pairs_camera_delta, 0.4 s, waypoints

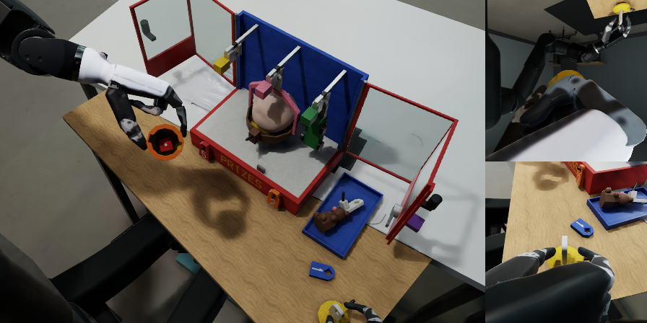R 174 274 740, -46 -34 82, 84 -46 29, 31, tips -22 103 165, -24 155 181, -27 98 112, -47 103 114, -63 103 107. L -130 -38 655, 33 91 -23, 94 -29 19, 55, tips 48 99 159, 49 175 163, 42 111 102, 62 113 95, 78 117 89. Camera 821, 0 -54 -84

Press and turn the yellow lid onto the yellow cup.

R: position x=-2 y=+0 z=+3 rotation rx=+0.4 ry=-0.4 rz=+0.3 grip=-3 thumb thumb_x=+0 thumb_y=+0 thumb_z=+0 index index_x=+0 index_y=+0 index_z=+0 little little_x=+0 little_y=+0 little_z=+0 | L: position x=+0 y=+0 z=+0 grip=-44 thumb thumb_x=+0 thumb_y=+0 thumb_z=+0 index index_x=+0 index_y=+0 index_z=+0
